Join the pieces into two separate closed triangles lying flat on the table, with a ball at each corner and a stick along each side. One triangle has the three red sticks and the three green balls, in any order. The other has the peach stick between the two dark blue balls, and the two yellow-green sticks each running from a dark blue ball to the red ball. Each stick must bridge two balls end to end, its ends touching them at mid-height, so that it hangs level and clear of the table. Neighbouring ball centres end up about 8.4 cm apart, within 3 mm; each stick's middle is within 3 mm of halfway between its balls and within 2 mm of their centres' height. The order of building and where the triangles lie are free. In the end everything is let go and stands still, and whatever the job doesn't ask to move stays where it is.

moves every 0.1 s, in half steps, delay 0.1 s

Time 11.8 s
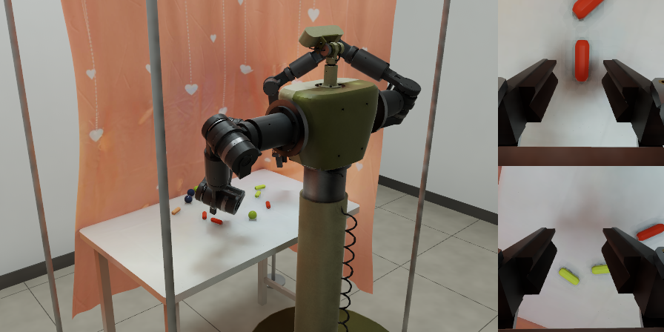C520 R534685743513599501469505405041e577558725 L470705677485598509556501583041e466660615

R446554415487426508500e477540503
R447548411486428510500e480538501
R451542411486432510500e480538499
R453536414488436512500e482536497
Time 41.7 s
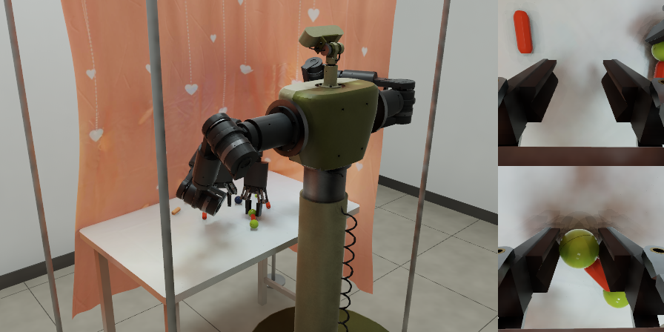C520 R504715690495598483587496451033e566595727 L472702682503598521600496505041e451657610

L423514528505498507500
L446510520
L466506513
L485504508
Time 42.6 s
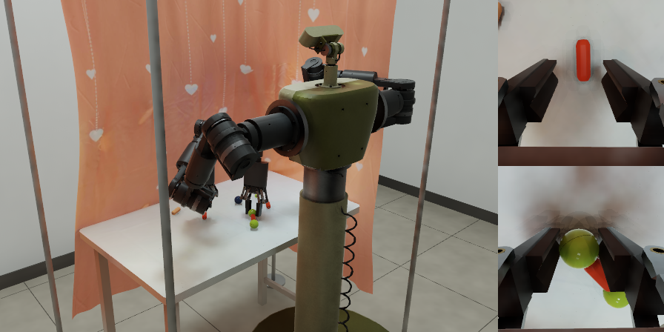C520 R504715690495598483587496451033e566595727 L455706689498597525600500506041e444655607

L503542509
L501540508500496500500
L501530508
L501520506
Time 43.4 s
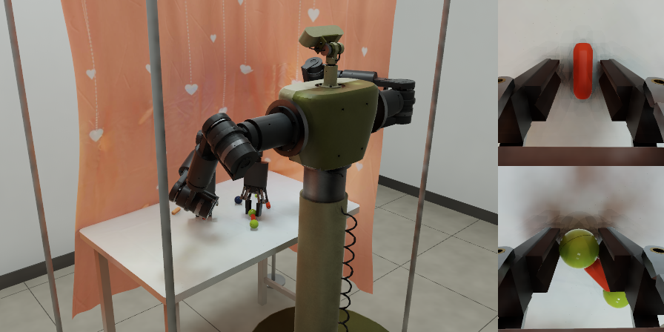C520 R504715690495598483587496451033e566595727 L455716691497597524600501509036e446657606

L500500500500500500472
L500500500500500500472
L500500500500500500483
L500500500500500500493
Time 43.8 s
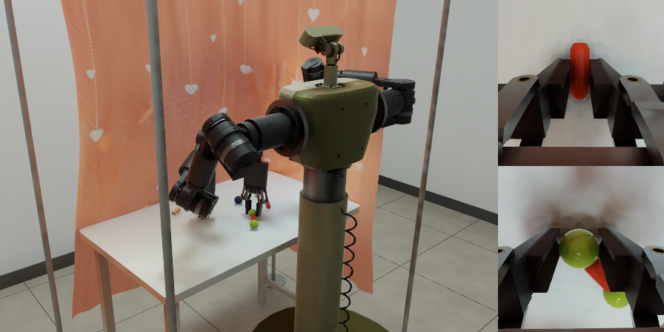C520 R504715690495598483587496451033e566595727 L455716691497597524600501509017e446657606

L500502500500500500493
L500500500500500500493
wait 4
L499476494498504500490
L500454488498510500490
L523436479496542501490
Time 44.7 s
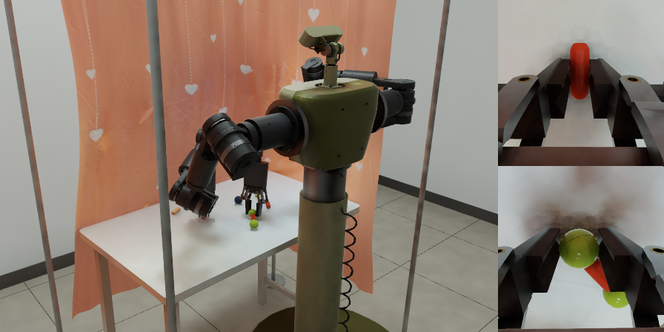C520 R504715690495598483587496451033e566595727 L456713690498597524600501506017e446656607

L545426471493572503490
L563454469494580501490
L579486472496584499490e506490515
L581502474498582498490e517504511
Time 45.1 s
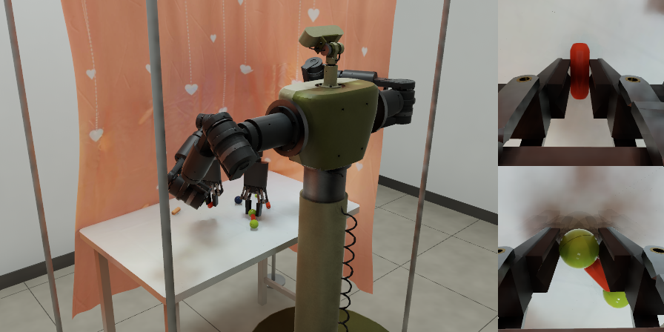C520 R504715690495598483587496451033e566595727 L466702684508598518589502454016e441649610

L579508476501576496490
L567528486503564496490
L555544498503554496490
L542542504501532496490e536522506
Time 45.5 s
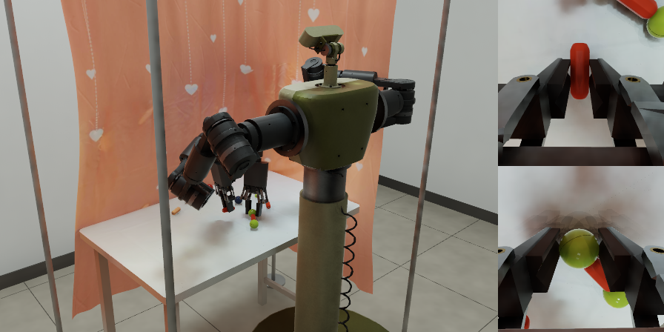C520 R504715690495598483587496451033e566595727 L482706681518598512552501414016e444650611

L535536511500514498490e543528507
L527520510500506500490
L521504509
L511500506
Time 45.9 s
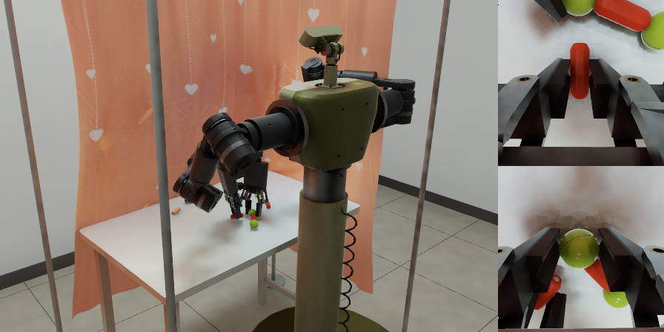C520 R504715690495598483587496451033e566595727 L489712682521597509541500409016e450654613

Le510506500
Le508506499
hold
hold
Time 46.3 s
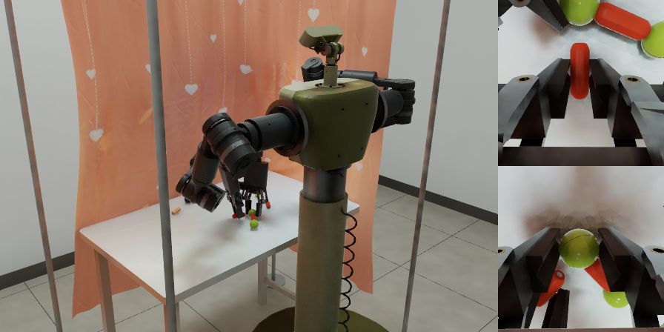C520 R504715690495598483587496451033e566595727 L490712683521597509541500409016e452654614

hold
L504502503
L505504505
L509502505
L515500506
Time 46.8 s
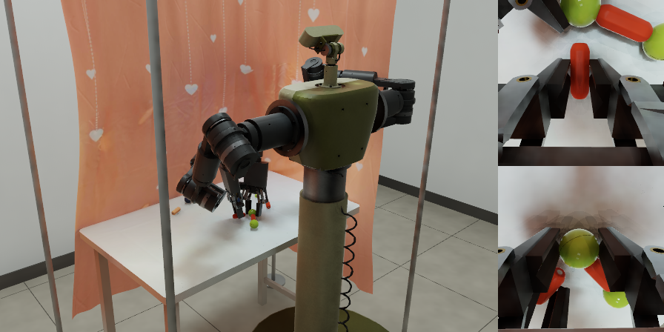C520 R504715690495598483587496451033e566595727 L491712683521597509541500409017e452654614

L515498506
L513500506e519506505
L513500506e521508505
L513500506
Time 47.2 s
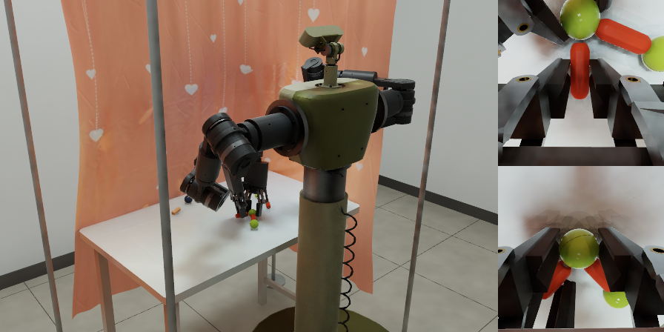C520 R504715690495598484587496451033e566595727 L493712685520598509541500409017e455654615

L508500503
hold
hold
hold
L502500500500500500515
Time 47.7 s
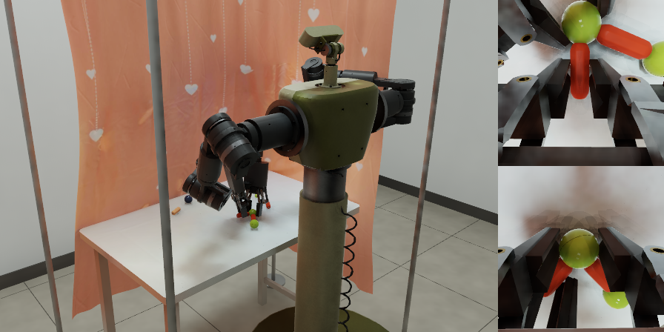C520 R504715690495599484587496451033e566595727 L494713685520598509541500409017e457655616

L502500500500500500515
L500500500500500500513
L500500500500500500505
hold
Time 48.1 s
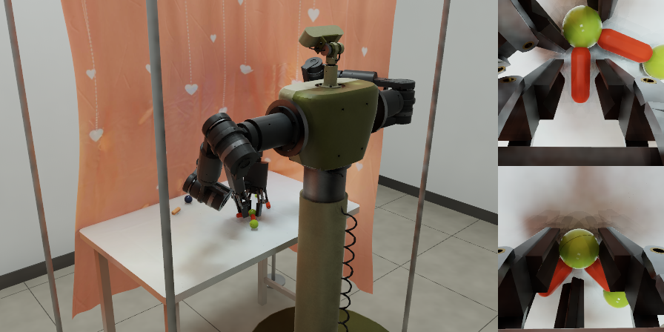C520 R504715690494598483587497451033e566595727 L495712686520598510541501409028e457654616

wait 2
L494478497500498500500
L488456496500496500500
L460450526502474500500
L433452554504452503500
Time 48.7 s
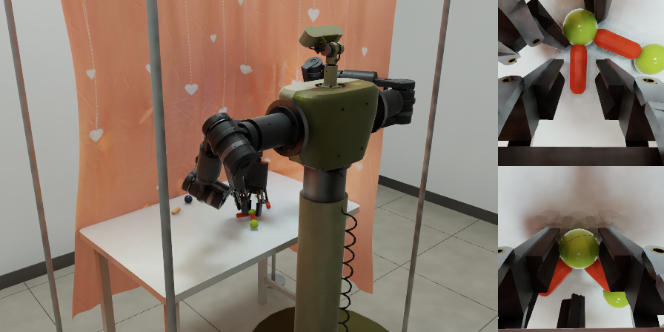C520 R504715690494598483587497451033e566595727 L493707686520597510546500411029e456653617

L420468571504438503500
L417484580506428499500e482472513
L414496582510426498500e479476507
L412502582511426496500
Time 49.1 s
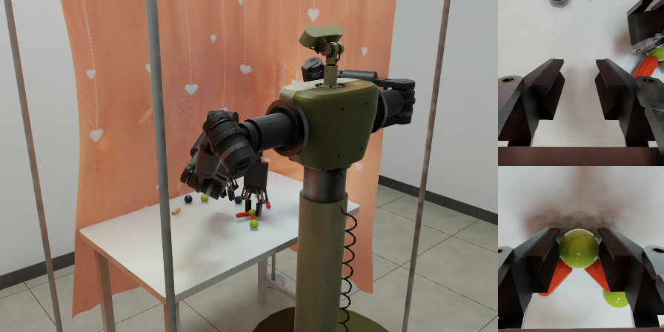C520 R504715690494598483587497451033e566595727 L477701701512597522583502444029e454648620

L419508577511436494500
L426512572509446493500
L438512559507466495500e481464515
L452508549504484499500e474456514
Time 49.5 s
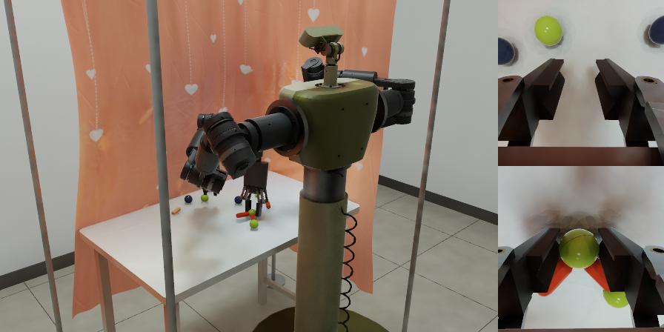C520 R504715690495598483587497451033e566595727 L460704717504594533599500486029e453644622

L466502535502492500500
L477504521
L490500513
L497498504e490492498
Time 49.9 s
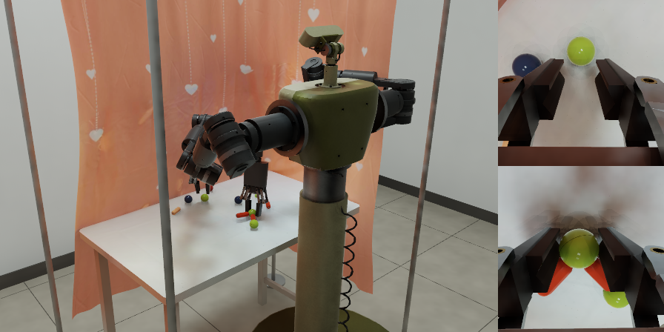C520 R504715690495598483587497451033e566595727 L452705723502594534600501493029e451638625

Le490494496
hold
hold
hold
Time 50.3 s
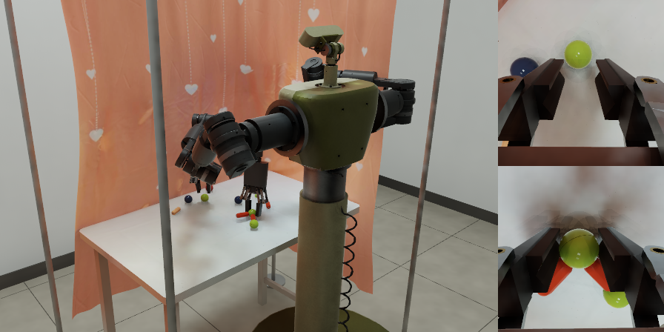C520 R504715690495598483587497451033e566595727 L453705724503594534600500492029e450636626

L497520506500500500520
L494540511500500500520
L496544512500500500514
L502540514
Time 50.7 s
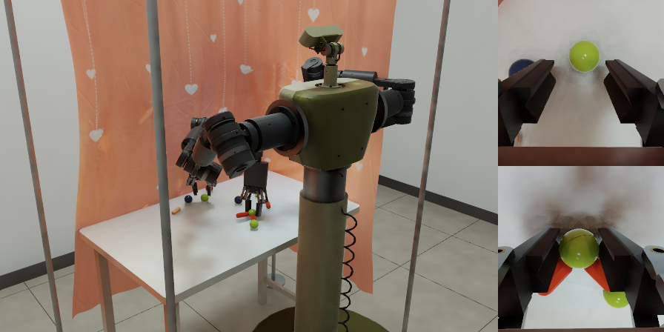C520 R504715690495598483587497451033e566595727 L451710725502594534600500493046e451636626

L500530510e497486508
L501518508e493484505
L499508504
hold
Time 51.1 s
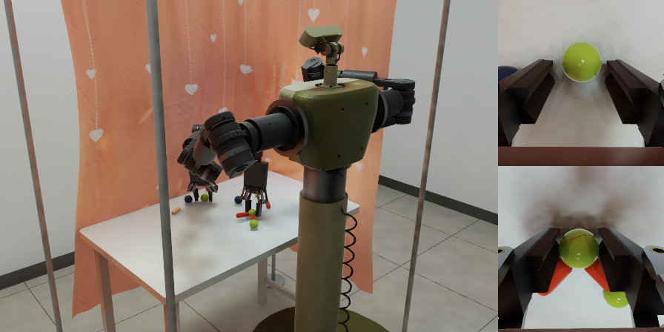C520 R504715690495598483587497451033e566595727 L452716727503594534600500492047e452635627

hold
hold
hold
L500500500500500500478
L500500500500500500478
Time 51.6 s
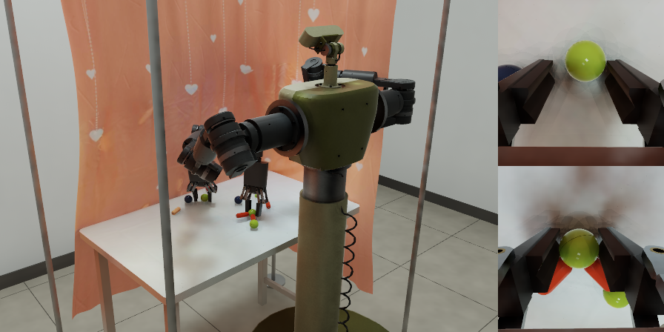C520 R504715690495598483587497451033e566595727 L452716727502594534600500492044e452634627

L500500500500500500485
L500500500500500500493
L500500500500500500493
L500500500500500500493
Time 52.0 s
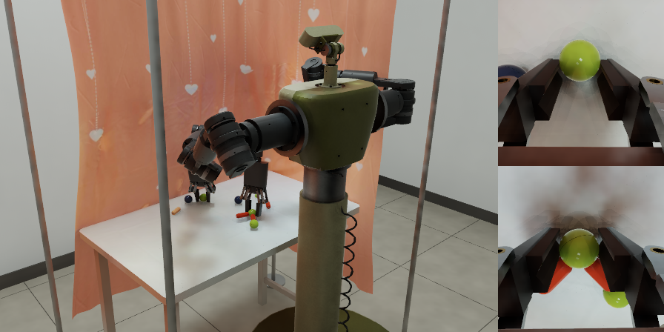C520 R504715690495598483587497451033e566595727 L452716727502594534600500492033e451634627

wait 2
L500474490500504500490
L499450482498508502490
L512438447493538509490
L523434415488564514490
L534458398486578514490
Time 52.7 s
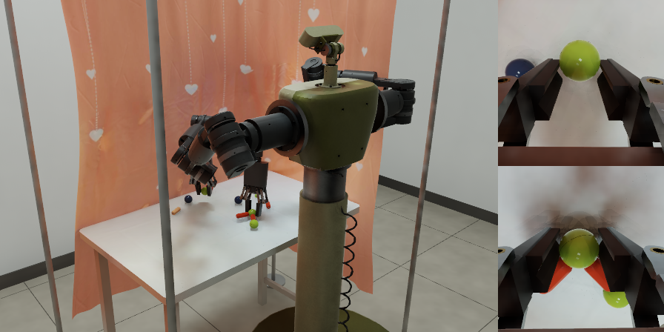C520 R504715690495598483587497451033e566595727 L454705719505595530596504471033e446634624

L539484391486586514490
L543496395489588508490
L540504397487590506490e490524476
L540510397490586502490e500536476
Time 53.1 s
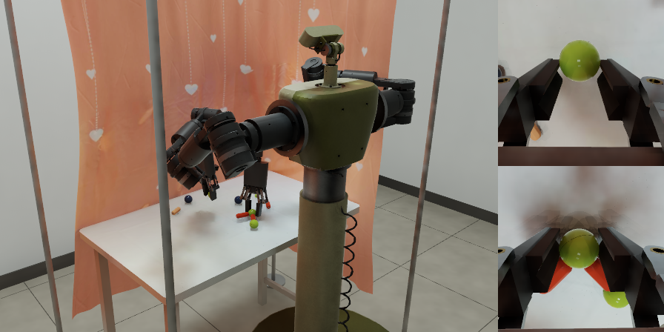C520 R504715690495598483587497451033e566595727 L462701697511598515556506417033e438634618

L545516396490582498490
L542538426494566497490
L539558457496550497490e526548488
L535554485496532497490e544548503
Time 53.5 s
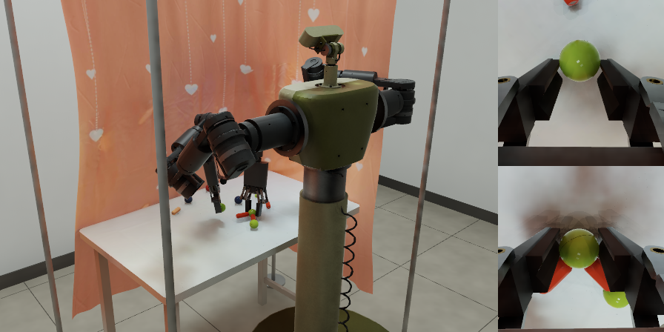C520 R504715690495598483587497451033e566595727 L472707679516599502502501400033e438641614

L532548505498516498490
L527526510500506498490
L523504510
L512502504e525512508
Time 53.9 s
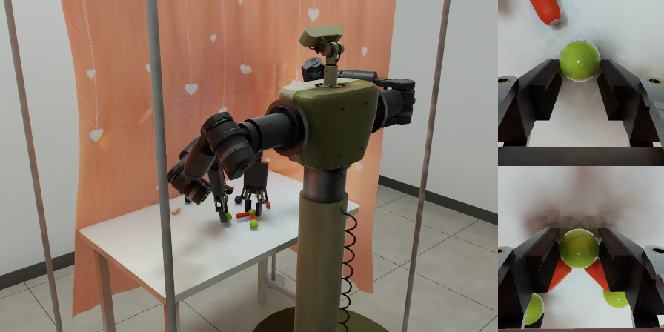C520 R504715690495598483587497451033e566595727 L478714679518598499490501401033e444647615

Le520512503
hold
hold
hold
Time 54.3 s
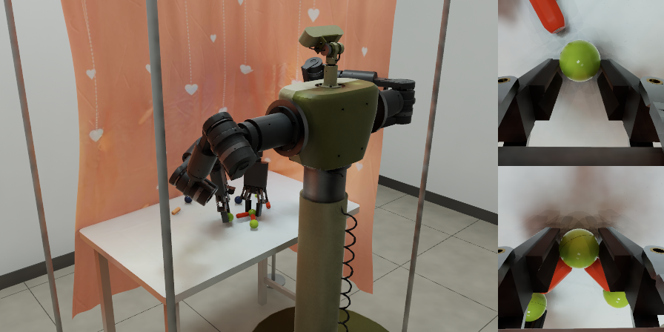C520 R504715690495598483587497451033e566595727 L479715679518598499490501400033e447648615

L501502504
L503504509
L505502509
L503500505e517506507
Le516508504
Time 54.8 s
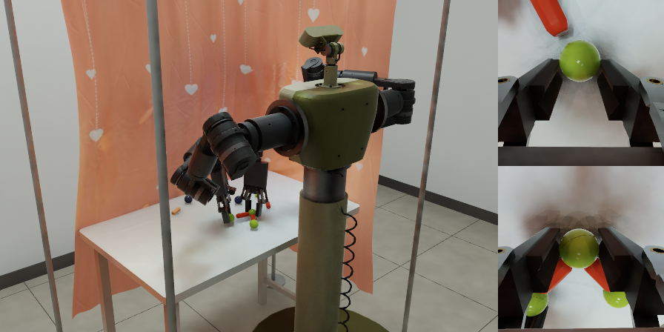C520 R504715690495598483587497451033e566595727 L479715681518598499490500400033e448648616

hold
hold
hold
L504502501
L506504503
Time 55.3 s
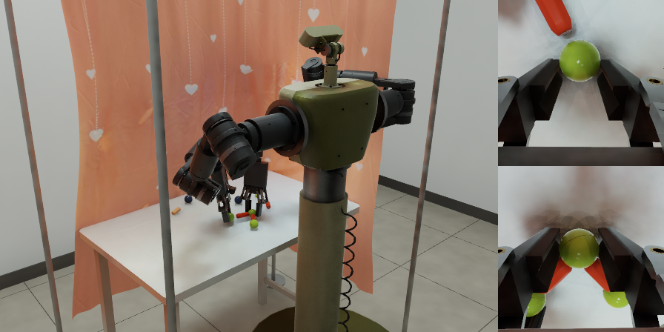C520 R504715690495598483587497451033e566595727 L480715681518598499490501400033e449649617

L510502504
L514500504
L513500506
L513500506
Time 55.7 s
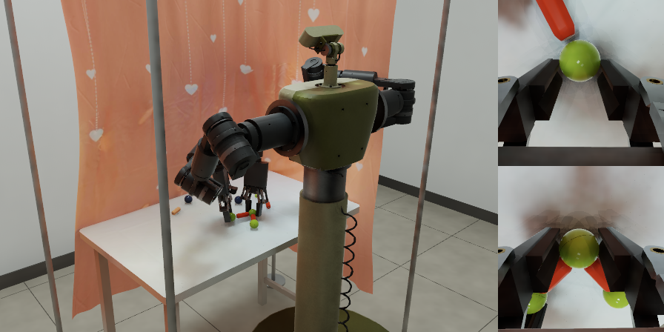C520 R504715690495599484587496451033e566595727 L481716682517599499490501401033e450649617

L508500503
hold
hold
hold
R500500498500500500514 L502498500
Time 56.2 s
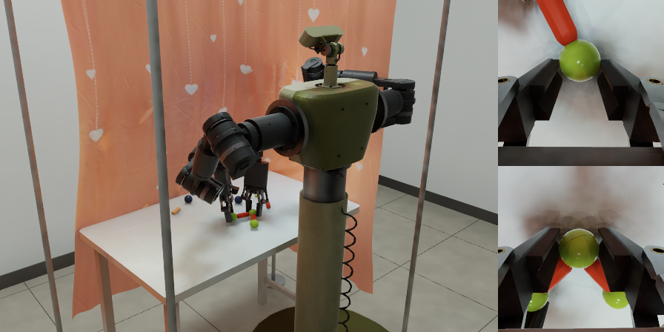C520 R505715690495599484587496451033e566595727 L482716682517599499490500401033e451649618

R500500500500500500511 L502496500
R500498500500500500508
Re505510509
Re505512509
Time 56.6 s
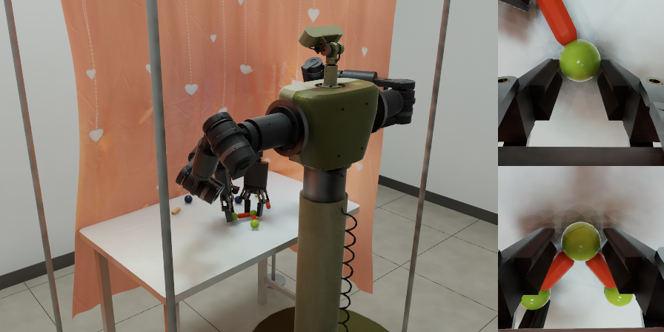C520 R504715689495598483587496451042e566595727 L482715682517598499490501401033e451649618

hold
hold
R500494500e502496502
R502482500e499472496
R503468505498498500500e498448488
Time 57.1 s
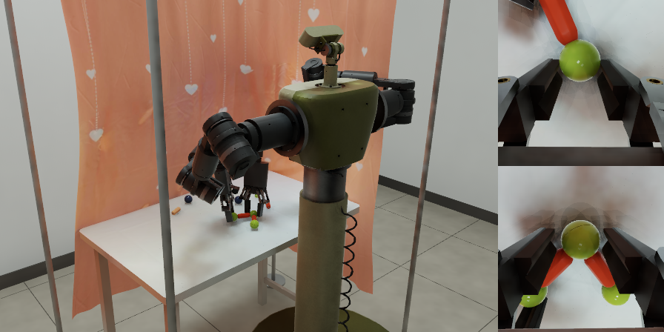C520 R505714689495598483587496451042e566595727 L482715682517598499490501401033e451649618

R503460509e499438482
R501462506500502500500e499442480
R499476506e500462486
R500490502e501486496
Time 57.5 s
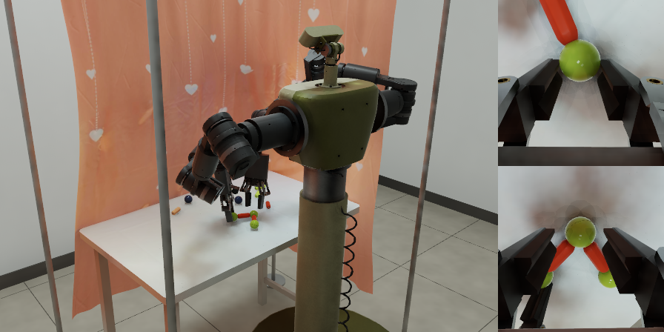C520 R505707691495598482587496451042e566584724 L482715682517598499490501401033e451649618

hold
hold
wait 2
R504502503e502498500
R509504509502494500500e502496500
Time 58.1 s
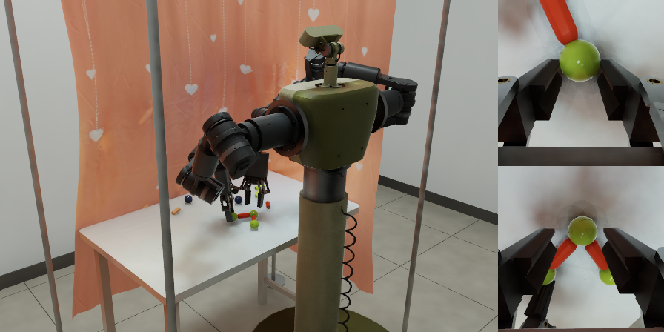C520 R505706691495598483587496451042e566581723 L482715682517598499490501401033e451649618

R515504521502488498500e502494502
R520506527500484498500e504492503
R523506534500480498500e504488503
R526506542502478498500e504488503
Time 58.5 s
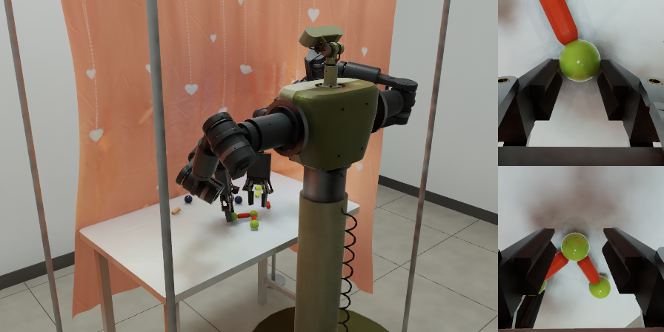C520 R509708695498598483592495461042e566580724 L482715682517598499490501401033e451649618

R525504544502476500500e506486503
R525500546500474500500e506484501
R523498548500474500500e504486501
R521496548500476502500e504486501
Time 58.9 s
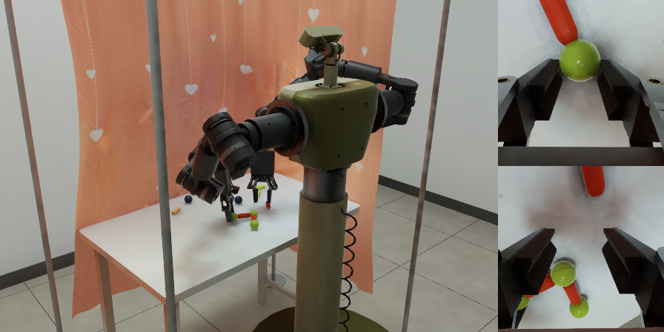C520 R514708705501599483598496481042e567577724 L482715682517598499490501401033e451649618

R519496547500476502500e506484501
R514494543502478502500e504488501
R511492536501482504500e504488501
R507494531499486504500e504488501
